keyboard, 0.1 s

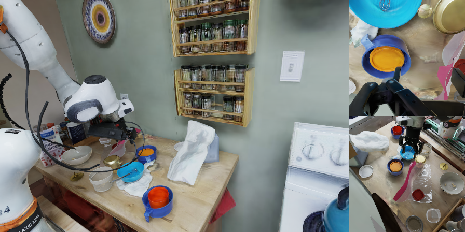R -262 411 775, 3 91 41, -95 -10 28, 73. Camera 546, -3 37 93, 100 8 0

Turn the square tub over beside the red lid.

> a7 w10 i1 q1
